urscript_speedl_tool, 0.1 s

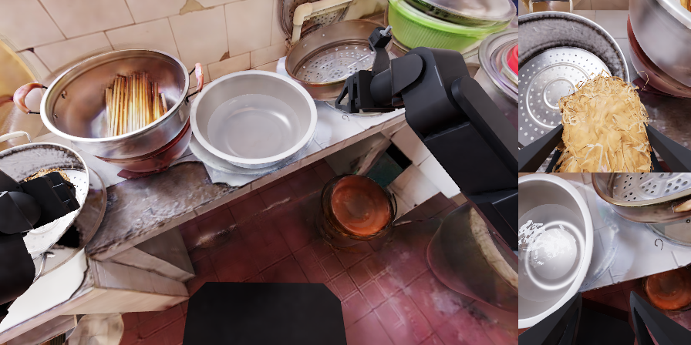R 195 353 378, -30 82 48, 95 21 22, 49. L -369 373 168, -32 74 59, 88 0 48, 66. Base. Camera 520, 0 86 50, 100 0 0

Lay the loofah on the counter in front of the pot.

speedl(in_tool([0.000, 0.000, 0.000, 0.00, 0.00, 0.00]), a=5) # right
rq_move(128) # right
speedl(in_tool([-0.069, 0.129, -0.040, -0.44, -0.04, 0.44]), a=5) # left
rq_move(100) # left
set_base([0.000, 0.000, 0.00])
